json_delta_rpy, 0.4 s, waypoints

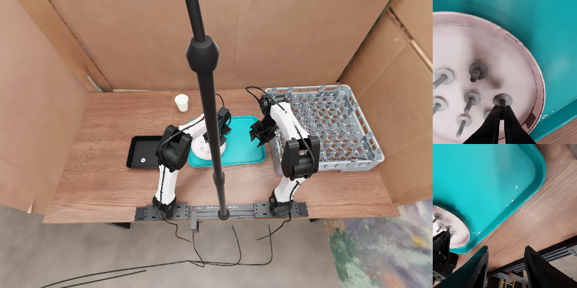R 278 -169 158, -14 24 -96, -74 -67 -6, 33. L 323 20 55, 2 -3 -100, -67 -74 1, 3. Camera -187 10 989, 49 0 -87, -2 -100 -2

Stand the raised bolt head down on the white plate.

{"right": {"position": {"x": -2.1, "y": -5.4, "z": 5.8}, "rotation": {"roll": -1.8, "pitch": -2.6, "yaw": 1.7}, "grip": 0.38}, "left": {"position": {"x": -1.1, "y": 3.1, "z": -14.3}, "rotation": {"roll": 1.4, "pitch": 1.1, "yaw": 0.0}, "grip": 0.00}}
